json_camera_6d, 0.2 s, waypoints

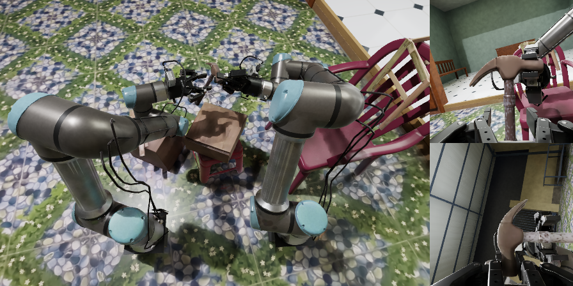R 14 -243 815, -93 -12 -35, -37 35 86, 23. L -32 -248 881, 91 -27 31, 34 91 -21, 53. Camera 1247, 1 -47 -88
{"right": {"position": [0.014, -0.243, 0.815], "rotation": [-0.021, -0.930, 0.367, -0.368, 0.349, 0.862], "gripper": 0.023}, "left": {"position": [-0.032, -0.248, 0.881], "rotation": [0.225, -0.302, -0.927, 0.343, 0.914, -0.215], "gripper": 0.053}}

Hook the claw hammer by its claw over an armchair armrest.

{"right": {"position": [0.015, -0.243, 0.814], "rotation": [-0.022, -0.930, 0.366, -0.369, 0.348, 0.862], "gripper": 0.000}, "left": {"position": [-0.050, -0.242, 0.875], "rotation": [0.223, -0.301, -0.927, 0.341, 0.915, -0.216], "gripper": 0.062}}
